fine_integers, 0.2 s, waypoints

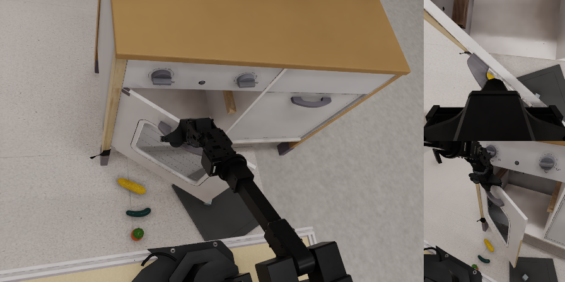R 311 37 474, 43 5 -90, 12 -99 0, 0. Camera 40 242 1112, 35 -37 -86, -16 -93 34
31131,3709,47427,-30354,-1756,-6859,0

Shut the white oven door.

34541,529,47787,-29902,-361,-9790,0
